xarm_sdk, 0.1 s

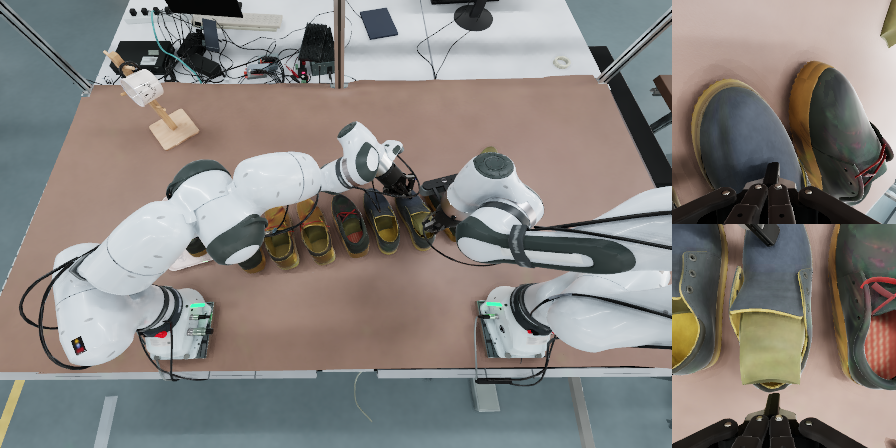R 226 -288 142, -3 -2 -100, 26 -97 1, 0. L 383 -238 73, -23 -67 -71, 9 -74 67, 0. Camera -48 16 931, 35 1 -94, 0 -100 -1
right.set_servo_cartesian([226.5, -287.9, 141.7, 179.3, 1.7, 15.1])
right.set_gripper_position(0)
left.set_servo_cartesian([382.7, -238.0, 73.2, 136.7, 13.3, -5.6])
left.set_gripper_position(0)

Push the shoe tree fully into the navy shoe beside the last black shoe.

right.set_servo_cartesian([227.2, -286.0, 140.3, 179.6, 2.2, 15.0])
left.set_servo_cartesian([382.7, -236.0, 62.4, 136.5, 12.7, -5.9])
left.set_gripper_position(3)
